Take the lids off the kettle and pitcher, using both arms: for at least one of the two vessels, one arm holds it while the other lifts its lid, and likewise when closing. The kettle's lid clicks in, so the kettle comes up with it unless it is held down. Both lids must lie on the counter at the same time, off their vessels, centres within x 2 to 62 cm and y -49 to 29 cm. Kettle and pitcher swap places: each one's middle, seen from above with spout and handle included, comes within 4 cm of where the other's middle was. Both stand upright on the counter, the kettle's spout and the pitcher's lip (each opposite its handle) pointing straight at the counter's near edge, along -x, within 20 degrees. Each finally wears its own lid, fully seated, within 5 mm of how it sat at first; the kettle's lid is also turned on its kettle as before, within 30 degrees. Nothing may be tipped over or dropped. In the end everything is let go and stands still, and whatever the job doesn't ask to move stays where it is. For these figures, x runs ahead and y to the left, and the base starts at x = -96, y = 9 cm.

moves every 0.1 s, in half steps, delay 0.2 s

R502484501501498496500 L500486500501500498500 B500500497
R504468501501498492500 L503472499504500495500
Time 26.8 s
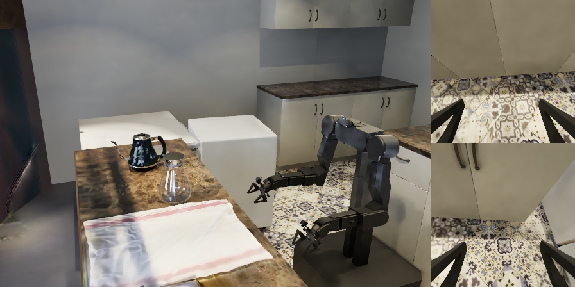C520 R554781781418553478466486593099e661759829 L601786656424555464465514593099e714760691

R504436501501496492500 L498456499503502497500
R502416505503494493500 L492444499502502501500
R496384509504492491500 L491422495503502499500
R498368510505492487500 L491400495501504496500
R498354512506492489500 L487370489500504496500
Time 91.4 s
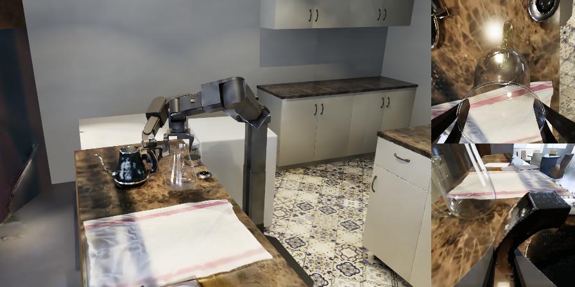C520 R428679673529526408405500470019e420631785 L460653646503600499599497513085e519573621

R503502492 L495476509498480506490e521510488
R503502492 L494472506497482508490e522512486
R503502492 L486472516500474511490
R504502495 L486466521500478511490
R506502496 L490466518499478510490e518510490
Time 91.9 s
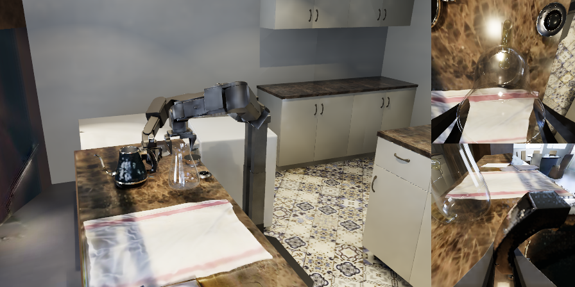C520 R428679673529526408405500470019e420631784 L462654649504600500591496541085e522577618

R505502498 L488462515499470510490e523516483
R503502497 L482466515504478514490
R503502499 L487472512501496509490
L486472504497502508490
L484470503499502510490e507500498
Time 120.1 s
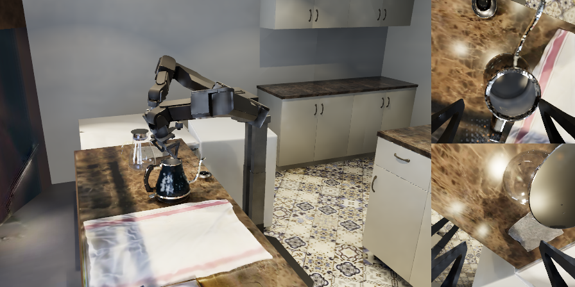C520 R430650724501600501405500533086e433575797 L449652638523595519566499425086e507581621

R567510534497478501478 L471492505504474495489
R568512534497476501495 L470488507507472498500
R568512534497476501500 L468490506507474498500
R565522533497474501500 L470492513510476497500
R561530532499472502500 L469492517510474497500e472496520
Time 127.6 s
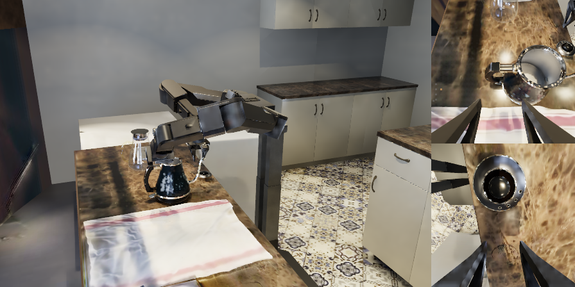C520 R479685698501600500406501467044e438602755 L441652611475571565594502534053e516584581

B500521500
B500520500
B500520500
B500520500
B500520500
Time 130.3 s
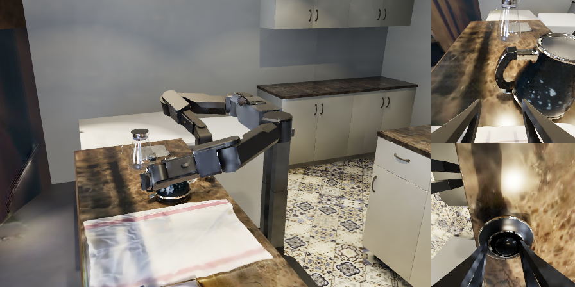C520 R486695684500600499406499465044e441613739 L434670607469537588594501533053e512614564

R494508504 L487504508505500504500
R494508504 L487506508505500504500
R494508504 L489516513506500502500
R494508504 L491516514506502502500
R494508504 L490512511505502504500
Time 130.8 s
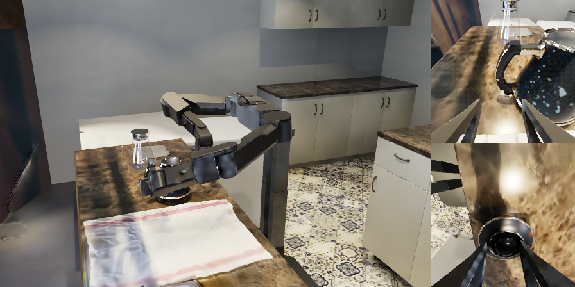C520 R486695683500600499406500465044e441615739 L433673609468531590594501534053e510620565

R494508504 L486508510507500505500
R494508504 L490504509
R494508504 L491502507
R494508504 L492496506
R494506504 L492496506
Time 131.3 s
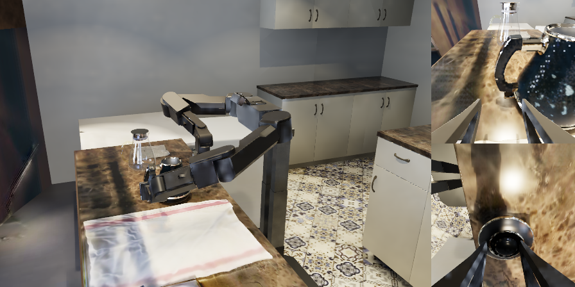C520 R486695683500600499406500465044e441615739 L432676610468527591594501533053e508623566

R494506504502504501460 L492496506
R494506504502504501460 L492496506
R496502505503504499469e500510506 L494496506
R496502505503504499472 L497498503
R496504505501504498472
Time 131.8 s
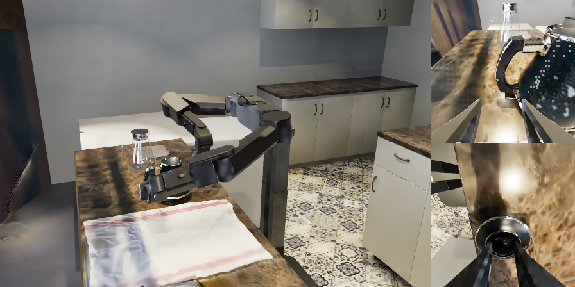C520 R486695683500600499406500465029e441615739 L431676611468526591594501533053e508623567

R494504504502504501472
R494504504
R496504505
R497504503
R497504503
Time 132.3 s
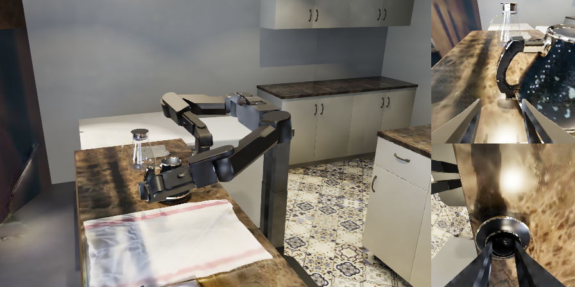C520 R486695684500600500406500466029e441615740 L431676611468526591594501533053e507623567

R497502503
R497502501
R497502501
hold
R497478501500504500490 L492502518
R497454501500506500490 L485506537
R497428497498512499490 L484508552
R495412490495518502490 L490514552
R497418490494516504490e513420505 L495518545
R498422489495514502490e518414498 L501520540
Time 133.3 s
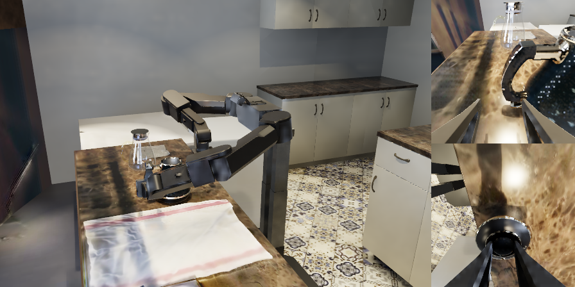C520 R485685684502600502403502478029e442610742 L426675616465527590594504535053e505623569

R490420486498516506490 L503520541
R493420478497518503490 L501518540
R498448480497508503490 L506516532
R486452468496508505490e518434479 L507516530
R479450457499516502490e522428467 L505518529
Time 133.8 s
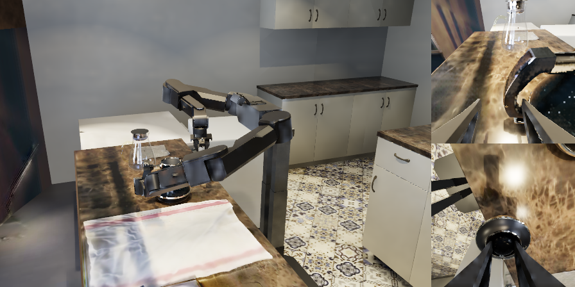C520 R483669682502600500400502494029e445596744 L423677623466526590594504535053e502625572

R458436443499520510490 L505520535
R477464462499514504490 L510518531501504496500e499518504
R480470459499514502490 L512514519e503516497
R475464451499520502490e518456462 L512508508
R463454430496524505490e519450452 L509504503
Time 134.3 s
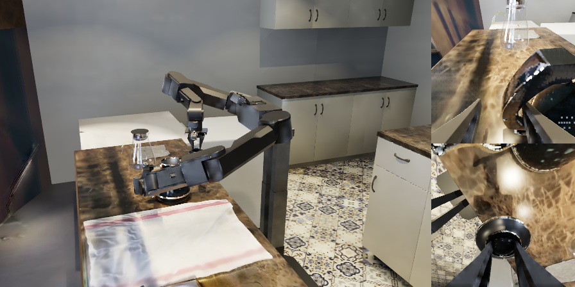C520 R477660673503600501401503512029e448585739 L422679628466527590594503535053e500626574

R453452433499524508490 L510506501
R460464437502526501490 L510506501
R466468439500526500490 L509506505
R468464434497526501490 L508504503
R466462433499526504490 L504502499
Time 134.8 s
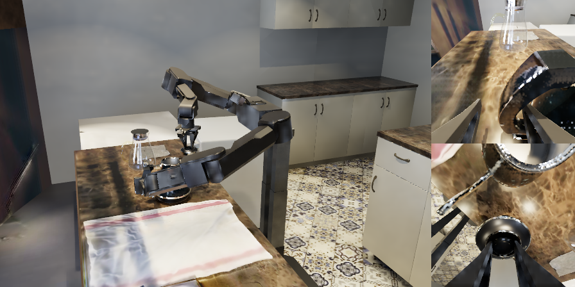C520 R467653660501600501405501532029e450580731 L423680629467527590594503534053e500627573

R469464436499524504490
R469464436497524501490 L499500496501498498460
R467466436497526501490 L501500496501498498460
R469466438499524504490 L501500496500500500460
R479476446499522502490 L499502496500500500480
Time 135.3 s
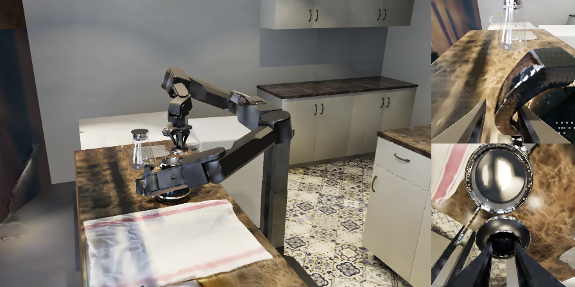C520 R457647646501600500417501556029e452579720 L424680629468527591594501533020e501628573

R484486456499522502490e508504458 L497500497500500500482
R485494463499520502490e504508463 L496500499500498500482
R494500464498514499490 L499500502500500500482
R502498475
R506502483500502500490
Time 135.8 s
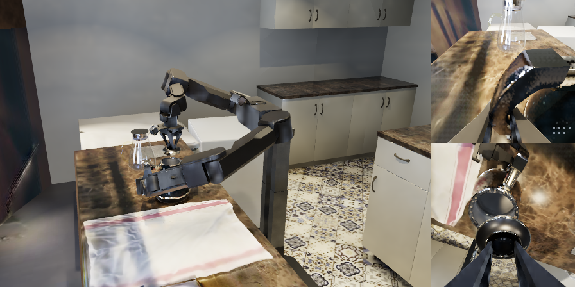C520 R451645639500600500428500569029e453580713 L424680629468527591594501533020e501628573

R508508490500502500490
R510514489500504500490
R512514489
R514512490500502500490
R512510489
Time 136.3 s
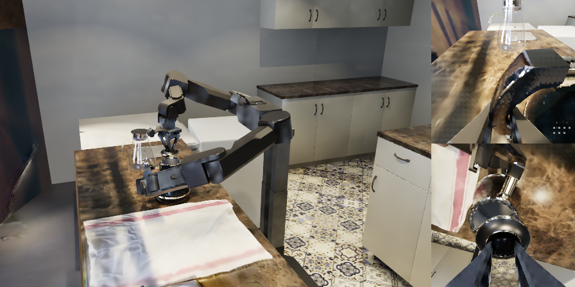C520 R450648637500600500431500573029e453581710 L424680629468527591594501533020e501628573

R514506490
R516502491
R513498492
R513498492
R513498492
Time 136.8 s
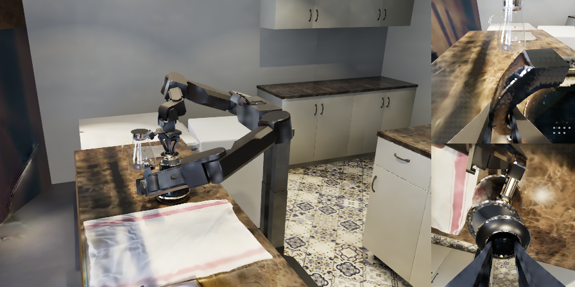C520 R450649637500600500433500574029e452583709 L424680629468526591594501533020e501628573

R513498492
R511496493
R506496496
R503498499
R503496499
R503496499
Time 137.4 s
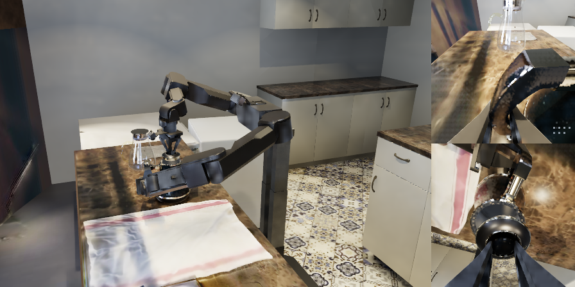C520 R452649636500600500432500573029e453583708 L424680629468526591594501533020e501628573

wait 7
R501506496500502500490
R501510490500504500490
R503514491
R500514494
R496516501
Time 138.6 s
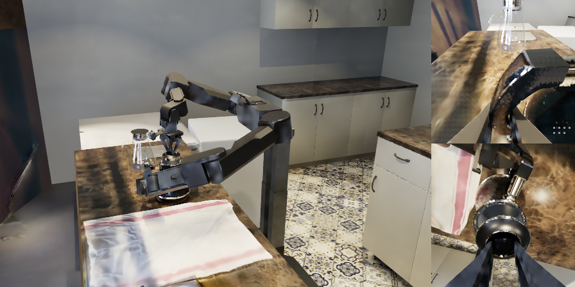C520 R452649635499600500432499574029e453583708 L424680629468526591594501533020e501628573

R496518501
R495520502
R497520503
R497518501
R496518501e490522499
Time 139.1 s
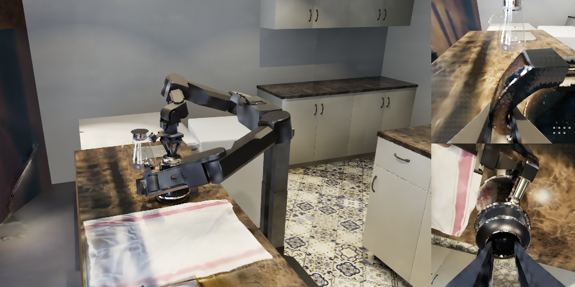C520 R452652634499600499433500574029e452584707 L424680629468526591594501533020e501628573

R496516501e492520497
R499516497
R496512499
R496510499
R496512499
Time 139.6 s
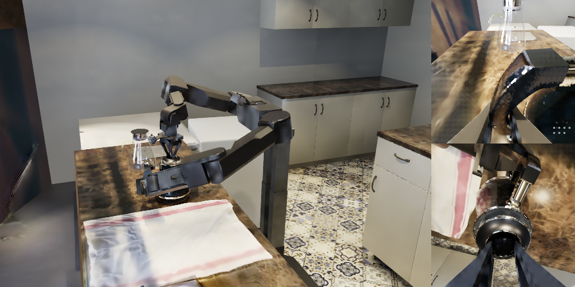C520 R452653634499600499433500574029e452586706 L424680629468526591594501533020e501628573

R496514499
R496512501
R496510501
R496510501
R493510502
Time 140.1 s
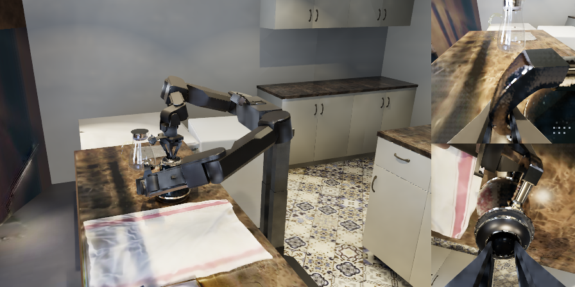C520 R452654633500600499433500574029e452587706 L424680629468526591594501533020e501628573

R495508502
R497504501
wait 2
R497502501
R497502503
R497504503502500501514
R497506503502500501505
R499512504
R501516504
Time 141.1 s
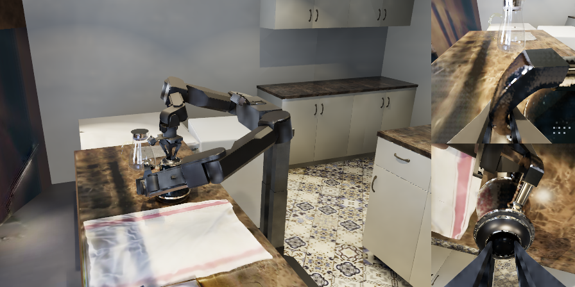C520 R452654633500600499433500575034e451588706 L424680629468526591594501533020e501628573

R502516505
R504520506
R504522508
R504520508
R505524510
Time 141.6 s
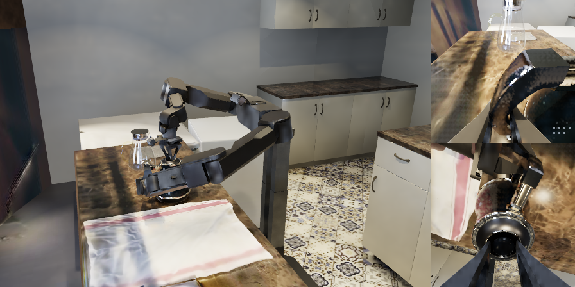C520 R451656633499600499434500575034e451588705 L424680629468526591594501533020e501628573

R505528510
R507528511
R507528511
R507528511
R507528511
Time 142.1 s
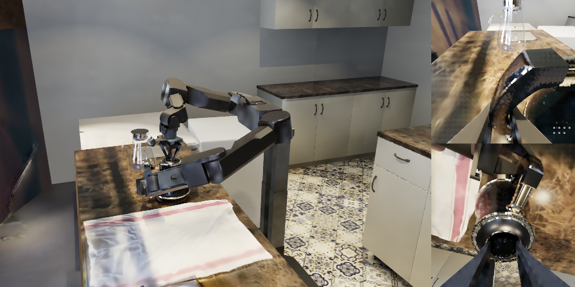C520 R451656633498600499434500575034e451589705 L424680629468526591594501533020e501628573

R507528511
R507528511
R507528511
R507528511
R507528511
R507528511 L500500500500500500536
R507528511 L500500500500500500536
R507528511 L500500500500500500530
R507528511 L500500500500500500510
R507528511
R507528511
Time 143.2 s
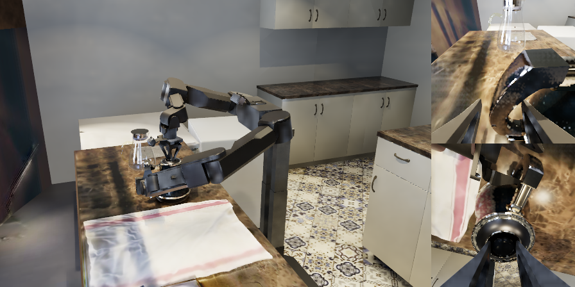C520 R451656633498600498434500575034e451588705 L424680629468526591594501533053e501628573

R507528511
R504508506 L506496483
R501490503 L511492468
R497466501 L515484444
R496442501 L517478421
R506424508 L512474422497494501500
R519422519 L505468432499494504500
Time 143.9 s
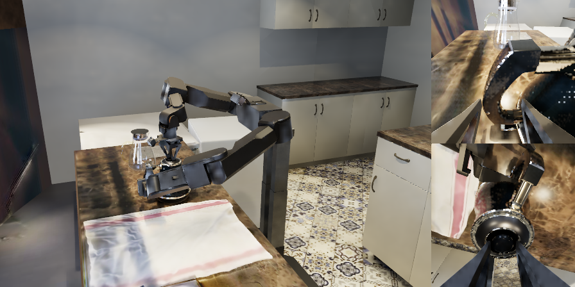C520 R451652634500600501433500574034e452586706 L429680623471526592595499530053e503627571

R523436525 L500466451498496506500
R526452535 L496472463499496504500
R527466539 L499476468
R530476536 L495476471499496504500
R526476530 L495476473498496506500
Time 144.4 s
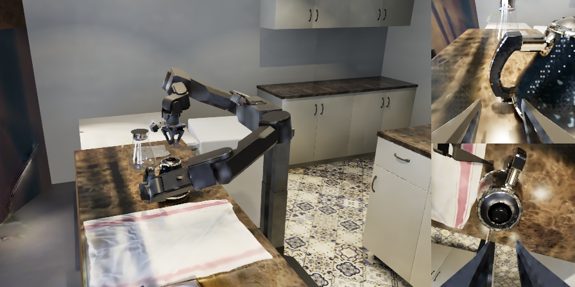C520 R456640640499600501434499575034e455577711 L432678614470527592595499531053e507625567

R519480524 L494478475498496506500
R516482520 L492478480
R515484518 L493480485
R515484518 L492480487
R512484519 L492480487
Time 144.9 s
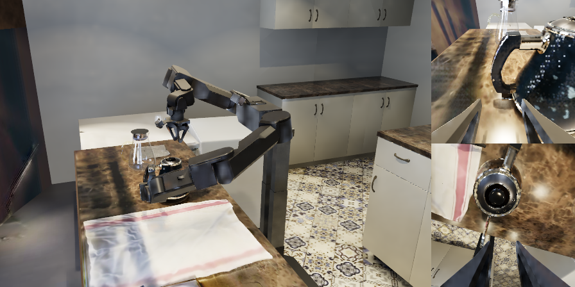C520 R460639644500600501433499575034e455576715 L432677612470527591595499532053e508625567

R512484519 L492480487
R513484517 L492480487
R509486512 L493486489
R506488508 L496494492
R502488507
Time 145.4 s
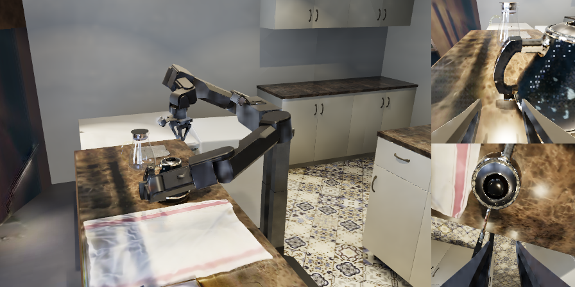C520 R462638646500600501433499574034e455575717 L431675611468527591594501533053e508624567

R502488507
R502488507
R502488507
R501492504
R501496503
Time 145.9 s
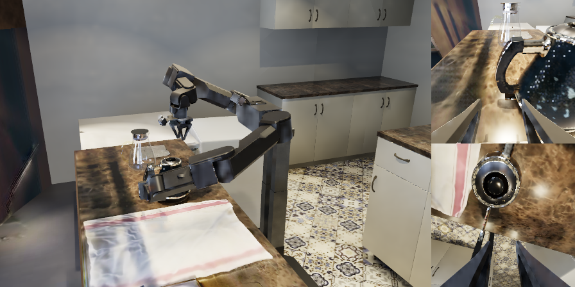C520 R462636647500600501433499575034e455574718 L431675610468527591594501533053e508624566

hold
hold
hold
hold
hold
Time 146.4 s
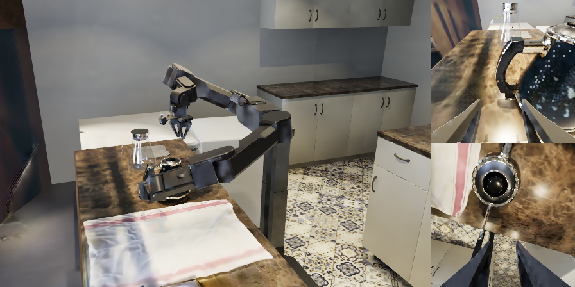C520 R462636647500600501433499575034e455574718 L431675610468527591594501533053e508624566

hold
hold
hold
hold
hold
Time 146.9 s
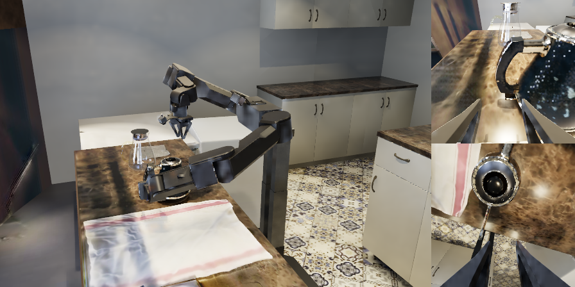C520 R462636647500600500433499575034e455574718 L431675610468527591594501533053e508624566

hold
hold
hold
hold
hold
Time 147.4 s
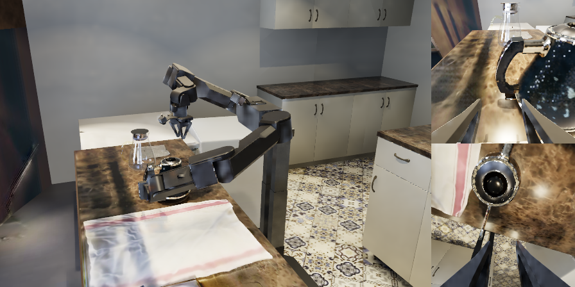C520 R462636647500600500433499575034e455574718 L431675610468527591594501533053e508624566

done
